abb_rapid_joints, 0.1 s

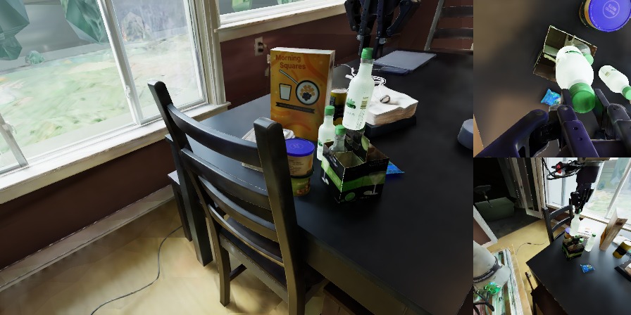R joints 12 -9 -21 -120 -3 112 76, 504 -78 350, 1 3 -100, 99 13 1, 26. Camera 92 401 489, 78 -33 -54, -43 -90 -8
MoveAbsJ [11.9,-8.5,-20.7,-120.3,-2.8,111.9,75.7], vmax, fine, tool0;
g_MoveTo 25.9;

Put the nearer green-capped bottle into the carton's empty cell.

MoveAbsJ [12.0,-11.5,-18.0,-124.0,-5.0,112.5,87.1], vmax, fine, tool0;
g_MoveTo 0.3;
